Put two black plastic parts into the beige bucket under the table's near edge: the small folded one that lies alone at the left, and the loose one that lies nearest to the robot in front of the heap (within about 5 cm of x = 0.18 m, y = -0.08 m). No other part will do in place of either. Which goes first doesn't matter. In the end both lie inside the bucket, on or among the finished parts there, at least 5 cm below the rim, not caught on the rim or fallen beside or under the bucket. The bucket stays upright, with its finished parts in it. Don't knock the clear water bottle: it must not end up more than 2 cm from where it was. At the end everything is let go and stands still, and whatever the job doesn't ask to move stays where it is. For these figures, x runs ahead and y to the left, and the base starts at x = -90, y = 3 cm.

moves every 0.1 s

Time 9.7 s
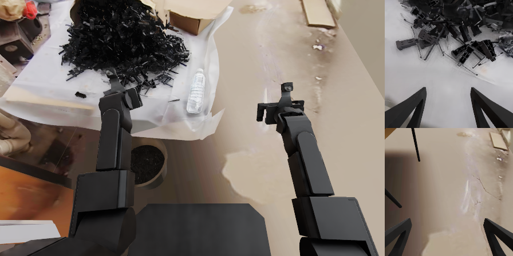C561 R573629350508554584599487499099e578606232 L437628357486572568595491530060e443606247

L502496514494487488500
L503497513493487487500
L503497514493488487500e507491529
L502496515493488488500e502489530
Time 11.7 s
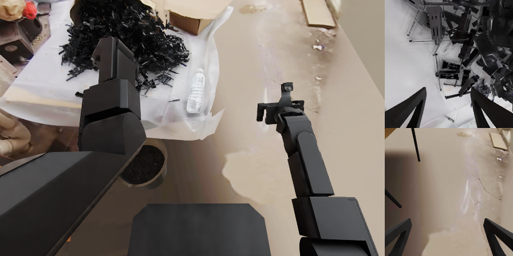C561 R573629350508554584599487499099e578606232 L439625373509596527535471589060e448584289

L499502500
L498501500
L498500501
L498500501
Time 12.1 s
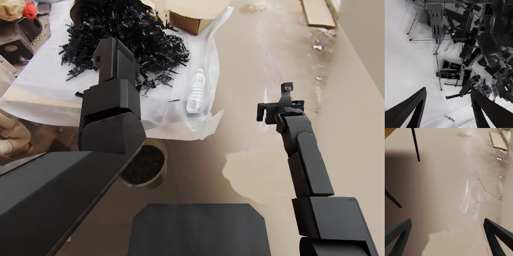C561 R573629350508554584599487499099e578606232 L439626372510596526534472590060e447584289

L498499501
L498497502
L500498502
L500498501
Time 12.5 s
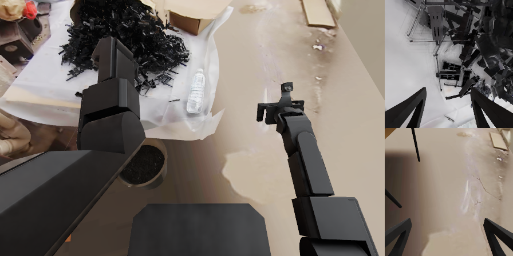C561 R573629350508554584599487499099e578606232 L439626373510596526534472590060e447583289

hold
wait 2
L501506500500499501495
L503511501500498501495
L508516500499498499500
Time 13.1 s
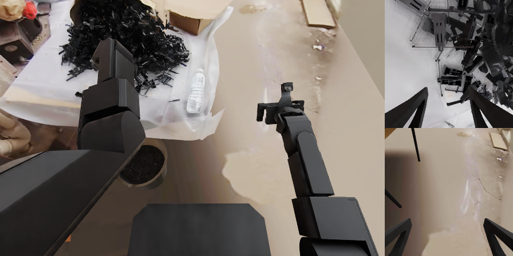C561 R573629350508554584599487499099e578606232 L437628373507596527532472591056e447583289

L511516501499498499500
L514518503
L515520505
L511519503498501498500
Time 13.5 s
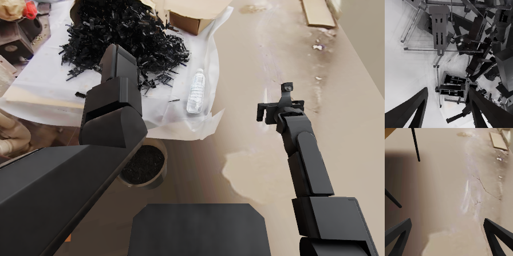C561 R573629350508554584599487499099e578606232 L438635374506596528530472591056e449582290

L509516502498501498500
L507511502
L506508501
L504505501e495498501
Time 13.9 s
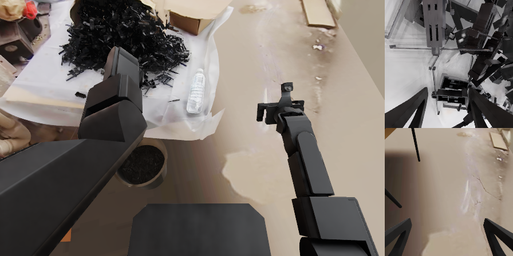C561 R573629350508554584599487499099e578606232 L440638376508596527530471591056e449581292

L504505500e494499501
L501506497499502501495
L501505496499501501495
L501505496499501501490
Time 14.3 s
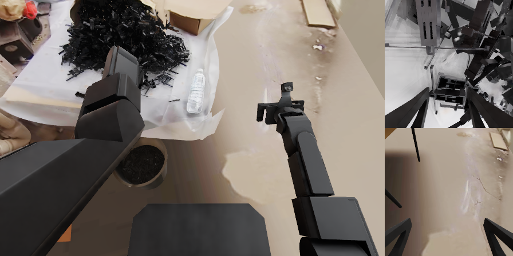C561 R573629350508554584599487499099e578606232 L441638376509596528530471591050e447580292

L500504497499501501490
L501503497499501501490
L500503498499501500490
L500503498499500500495
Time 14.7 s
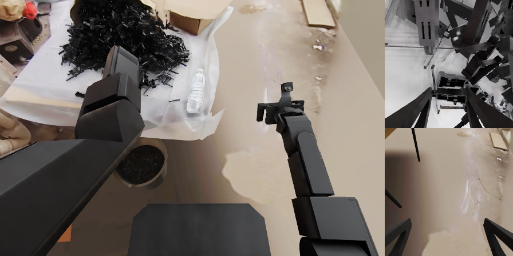C561 R573629350508554584599487499099e578606232 L441638376509596528530471591045e447580292

L499503498499500500495
L500497497499500500495
L499493495499500500505
L494487489
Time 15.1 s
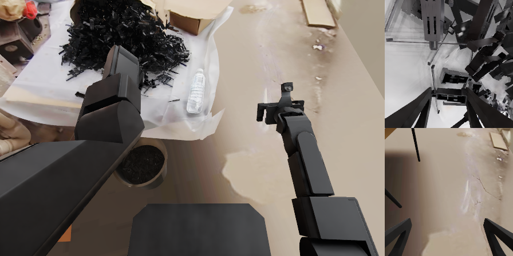C561 R573629350508554584599487499099e578606232 L441637374510596525531473591045e447581291

L492484482
L494478480507503507500
L497470481511507512500
L501475490510505508500
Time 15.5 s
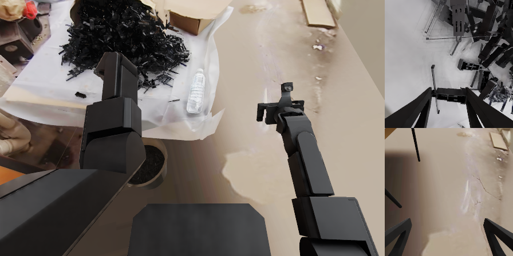C561 R573629350508554584599487499099e578606232 L438631366503596529538472588045e447590281

L503485500506502503500
L504492504
L504494504
L504495503
L504495503
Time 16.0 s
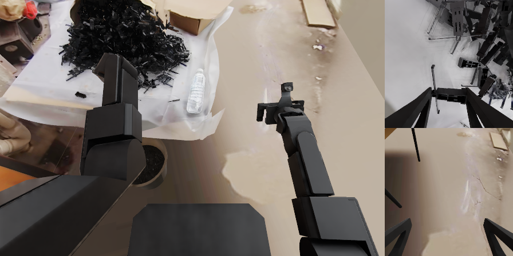C561 R573629350508554584599487499099e578606232 L438629365502595531539470587045e447592279

L504495503
L504496503
L502497502
L501497502
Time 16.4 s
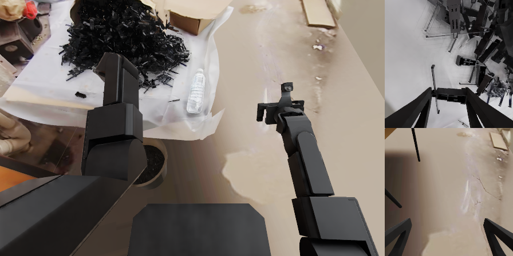C561 R573629350508554584599487499099e578606232 L439629365502595532539470587045e447592279

L500497502
L500498502
hold
hold
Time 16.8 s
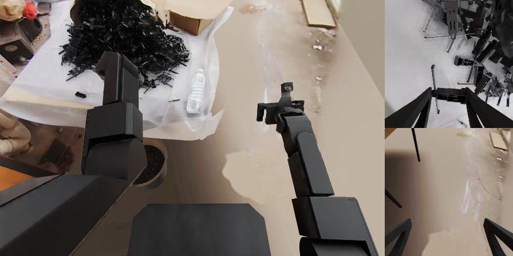C561 R573629350508554584599487499099e578606232 L439628366502595532539469587045e447592279

hold
hold
L499500487503502503500
L498500475505504507500
L498506461506505510500
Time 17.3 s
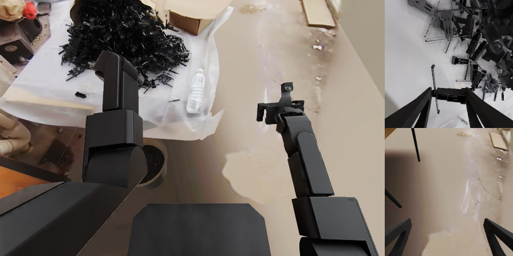C561 R573629350508554584599487499099e578606232 L438625363497592539544467583045e447595274

L499514453505505510500
L500508458506505509500e490523450
L499501462507506509500e487518453
L495499462507507510500
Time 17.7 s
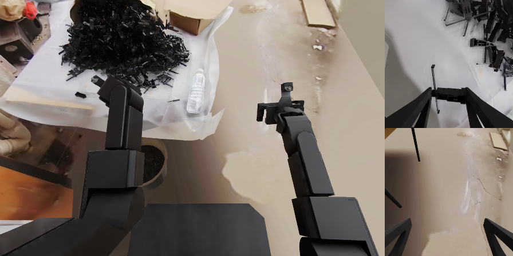C561 R573629350508554584599487499099e578606232 L441627350491588546554466577045e446603258

L490502460506505510500
L493506459506505511500
L495507459507506512500
L496508464505505509500
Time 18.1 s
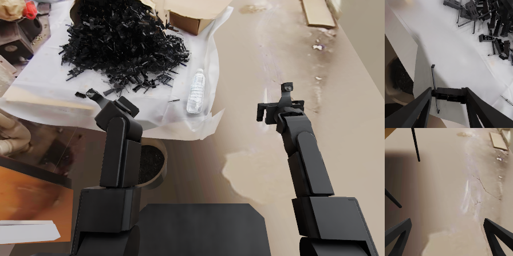C561 R573629350508554584599487499099e578606232 L438627335480580557565467568045e444608237

L495514463505506510500e487503450
L495514465508508512500e485500446
L496515467502506509500
L497524467498505505500
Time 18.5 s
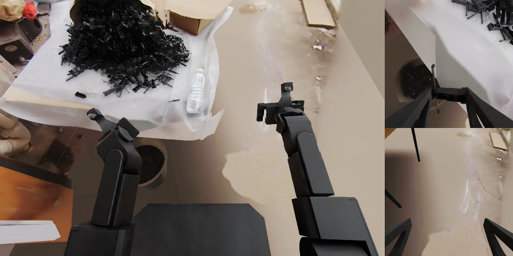C561 R573629350508554584599487499099e578606232 L437631324475571566575471560045e441608220

L498522475502507508500
L496523474500506507500
L497537469492506503500
L498538478491507502500
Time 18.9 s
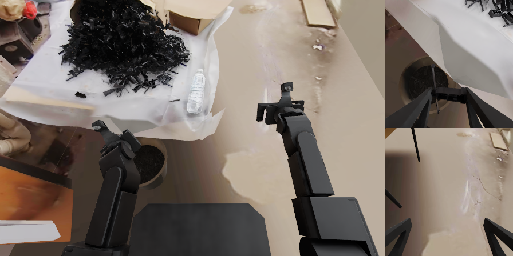C561 R573629350508554584599487499099e578606232 L437638318476568569582476552045e439607211

L495543478489508503500
L495536479490505502500
L495538481491504502500
L498542487492505501500
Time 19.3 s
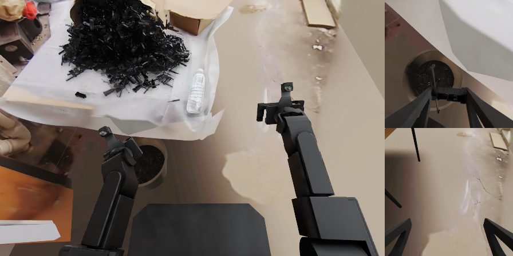C561 R573629350508554584599487499099e578606232 L437648315480573565586482547045e435606210

L497550486489506502500
L494536488492504502500
L495533492493504502500
L496536496493505502500
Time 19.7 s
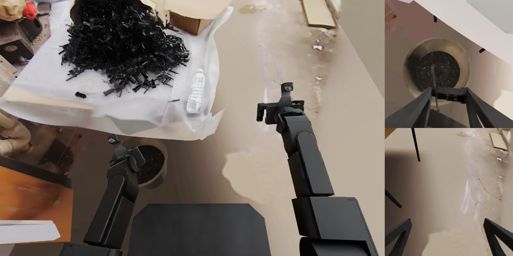C561 R573629350508554584599487499099e578606232 L438661313482578560590487542045e433606211

L495545495492506502500
L493533494493503501500
L492533492492503502500
L495536497493505502500
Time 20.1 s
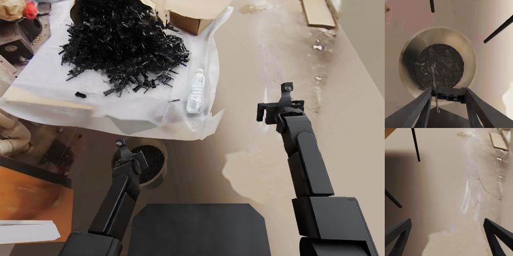C561 R573629350508554584599487499099e578606232 L438673312485582555593492537045e431606216

L494544497492505502500
L492532494494503502500
L491533494493503502500
L492537498492505502500
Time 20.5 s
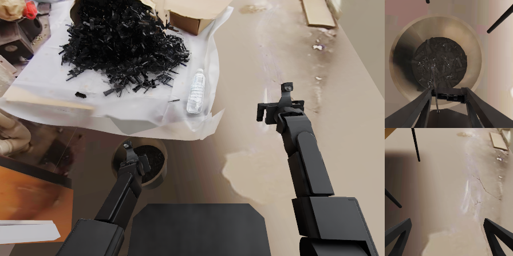C561 R573629350508554584599487499099e578606232 L439685313487585551595496531045e431606223

L491543502491505502500
L490529500494503502500
L489531497493500501500
L491537500494500500500
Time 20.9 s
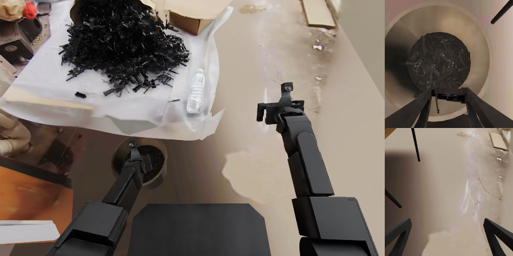C561 R573629350508554584599487499099e578606232 L437696316489587547597499526045e431606235

L491542506493499500500
L495529503494498500500
L498530500493498499500
L497523501494499499500
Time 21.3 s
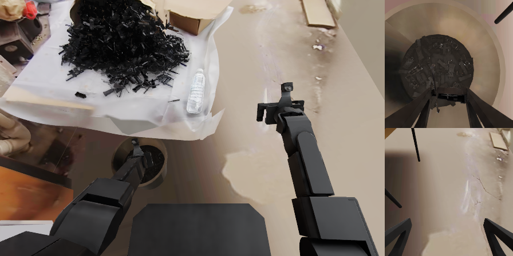C561 R573629350508554584599487499099e578606232 L436706323489589545597499525045e434603252

L494519495492498500500
L494512495496499500500e499508502
Re501509501 L497519488497499500500e502506509
R499498502e502511502 L496519494499498500500e501506513
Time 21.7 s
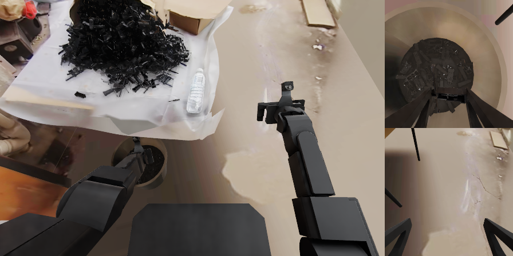C561 R572628350508555583599487499099e578606232 L436707325489589543597499526045e435600262

R499502502 L493523487492498500500
R499502501 L497513501
L497513500
L497515496e499515496
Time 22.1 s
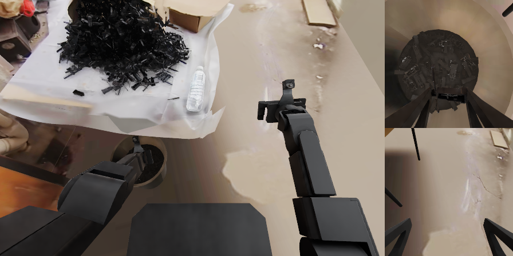C561 R572626350508555583599487499099e578606232 L435707325489591540597501526045e436598266

L497515495e502505512
R501499502 L497514495
R501498502 L495509501496498499500
R502497502 L496508501497499499500
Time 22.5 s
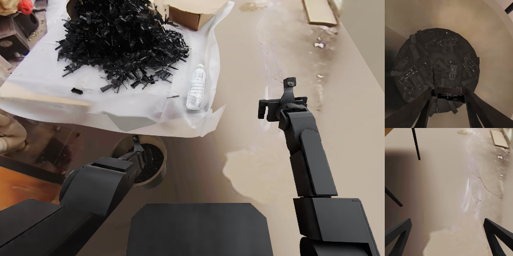C561 R572624349508555583599488499099e578606232 L436707327490591540597500526045e436596269

R502496502 L496509501
R501497502 L495512496
R501497502 L495514492
R501498502 L495514493
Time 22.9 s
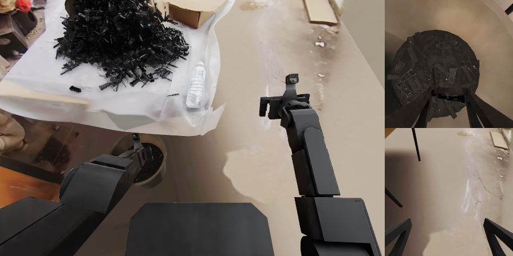C561 R572620350508554584599487499099e578606233 L436706328490591540597500526045e436596270

L494508502497499500500
L495507503
L496506507
L497509501
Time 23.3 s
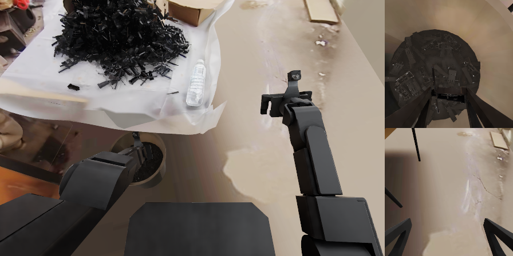C561 R572617350508554584599487499099e579606233 L436705330490592538597500526045e436595272

L496512496e498514494
L496512496e498514493
L496506506
L496508503
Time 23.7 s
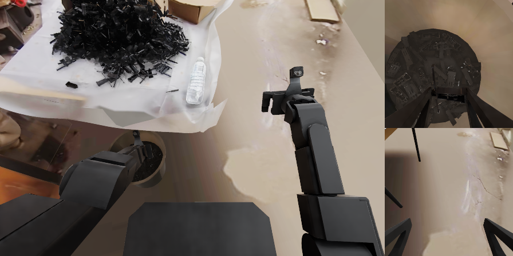C561 R572614350508554584599487499099e579605234 L436705330491592537597500525045e436595272

L495510500
L495510500
L495510500
L495510500
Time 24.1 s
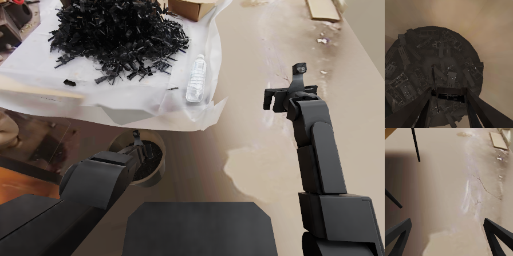C561 R572611350508554584599488499099e579605235 L436705330491592537597500526045e436595272

L495508501499499500500
L495503509
L498503510
L499504509
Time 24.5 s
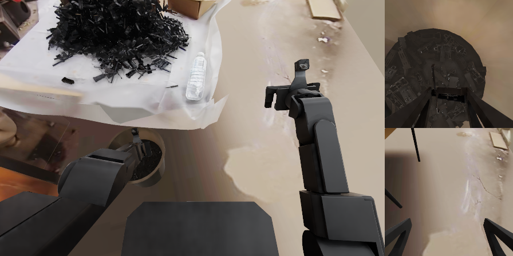C561 R572609350508554584599488499099e580605235 L435703333490593536596500526045e436594273

L499510501
L500512497
L499508504e500511499
L499507505e499512499
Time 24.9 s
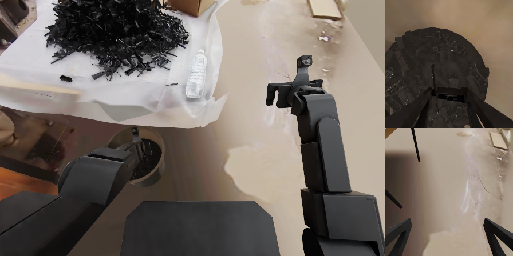C561 R572606350508554584599488499099e580605236 L434703333490593535597500526045e435594273

L500507506
L500509503
L500511501
L500509503
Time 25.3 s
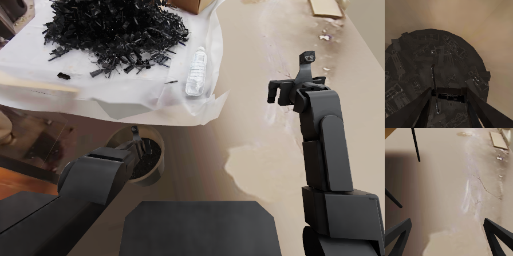C561 R572603350508554584599488499099e580605237 L434702334490593536597500526045e435594273

L500509503
L499507506
L499506506
L499503506501500500518
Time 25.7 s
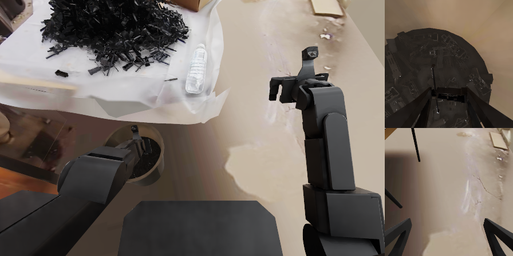C561 R572600350508554584599488499099e581604238 L434701335490593536597500526047e435593273

L499502503501500500518
L499501502501500500512
hold
hold
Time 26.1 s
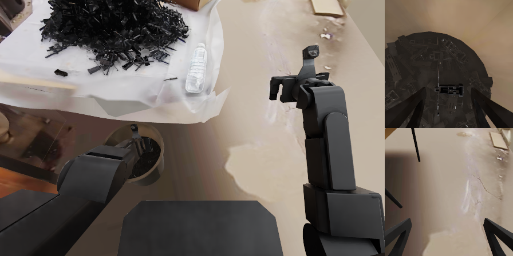C561 R572599350508554584599488499099e581604238 L434701336490592537597500526061e435594273

hold
L501494493
L501490491501500501500
L503481486506501501500
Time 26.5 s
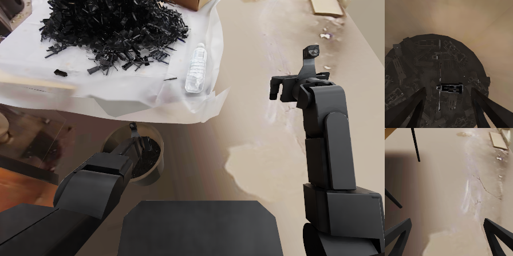C561 R572599350508554584599488499099e581604238 L433698335489593535596501528061e433598263

L507468473506501501500
L508454471509502501500
L509442471511502501500
L509437467511502501500
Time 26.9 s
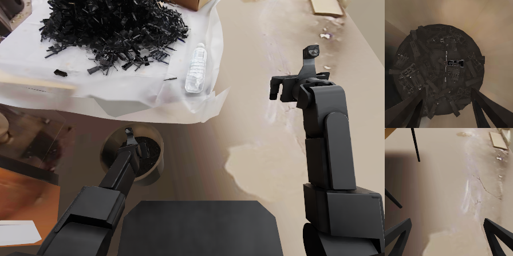C561 R572599350508554584599488499099e581604238 L435685323488591540596501528061e429605239

L508457475508502501500
L506478489505501500500
L504494499
L503497502
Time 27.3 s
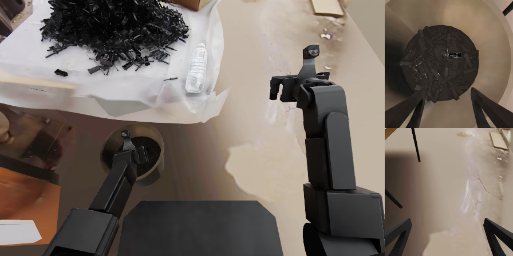C561 R572599350508554584599488499099e581604238 L436677318488589544596500527061e427606227

L502499500
L502499500
L502500500
L502501499
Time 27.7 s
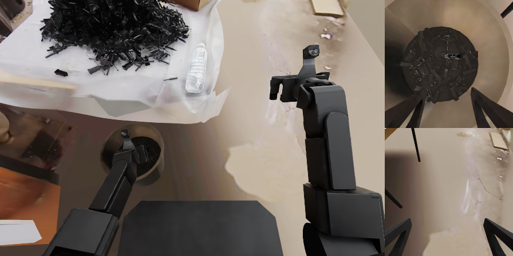C561 R572599350508554584599488499099e581604238 L436676318488588545596500527061e427606227

L501501498
hold
hold
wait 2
L502489494500502500495
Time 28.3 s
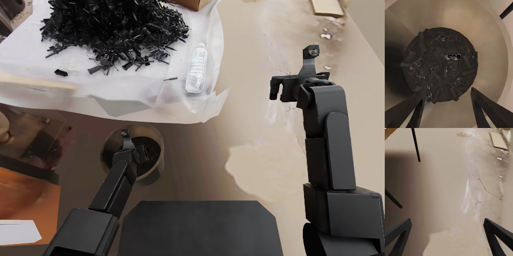C561 R572599350508554584599488499099e581604238 L436675319488588545596500527061e427605226

L503477489500504500495
L501461484501506500490
L496452481501507501491
L494443488507500501494
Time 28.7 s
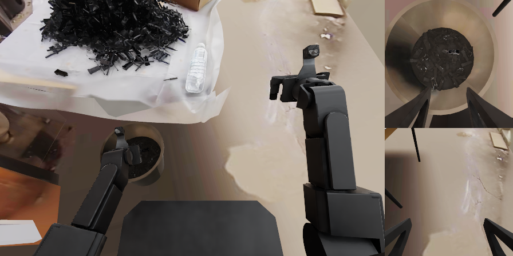C561 R572599350508554584599488499099e581604238 L435660313489588545598500522049e422604218

L495441494511492499500
L496443497512489497500
L492444499511488497500
L491444501511488497500
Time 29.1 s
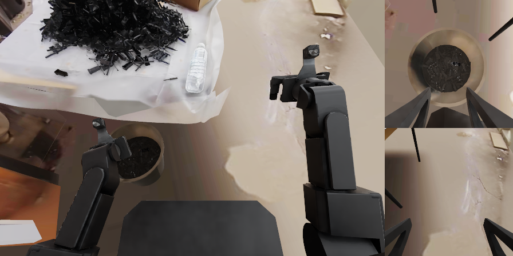C561 R572599350508554584599488499099e581604238 L431638312483582555593495537048e422603212

L489444502511489498500
L489446503510489498500
L486446505511488498500
L484447513513487497500
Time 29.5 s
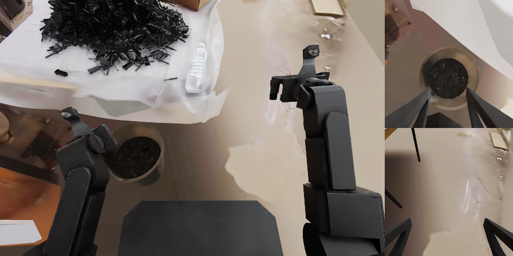C561 R572599350508554584599488499099e581604238 L424618312474575561585489551048e424604213

L481445522514486498500
L477452531509486498500
L475461535504486498500
L475473537501488499500e504500557
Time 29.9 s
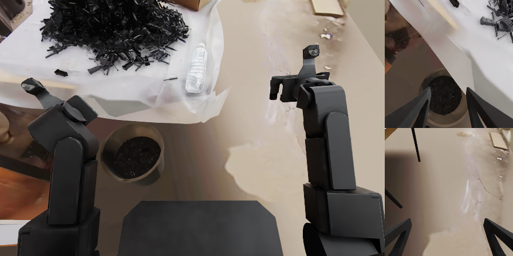C561 R572599350508554584599488499099e581604238 L415599323462569562573482565048e426605229

L477488534497490499500e504497550
L479497530494491499500
L481500533494492498500
L478500534494492499500
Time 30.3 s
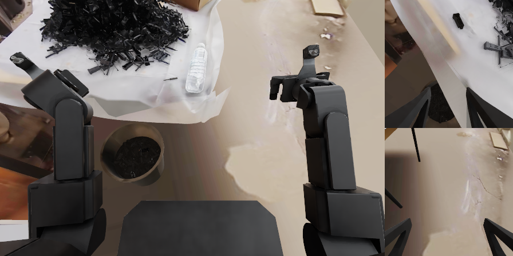C561 R572599350508554584599488499099e581604238 L407596335456573553565485575048e427602247

L477502533494492499500e509491542
L476504533494492499500e511490541
L480506533495491497500
L483507534494493498500
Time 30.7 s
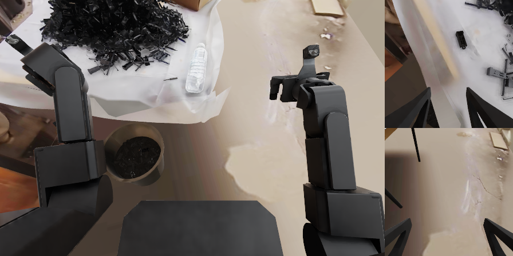C561 R572599350508554584599488499099e581604238 L398595347451576543556490582048e429598262

L481507534494493498500
L479506533494492499500e508480541
L480506530494493498500e510479538
L492508521496496496500
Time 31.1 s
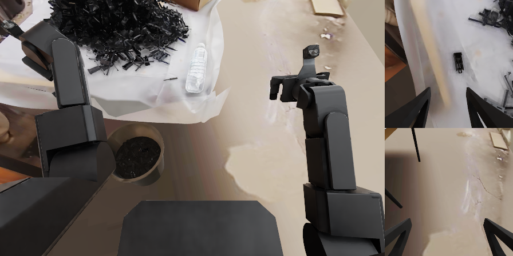C561 R572599350508554584599488499099e581604238 L389594358447578534547494588048e430590276

L496509517495497498500
L494508515496497499500
L493504518497497498500
L494501515498497498500
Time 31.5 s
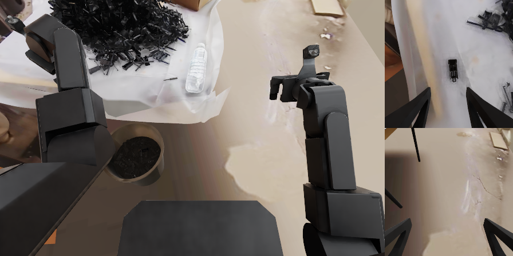C561 R572599350508554584599488499099e581604238 L387596364446579528543497590048e431585283

L495503512497498498500e506489515
L495505509497499499500e507492512
L499505509499499497500
L503505510499500498500
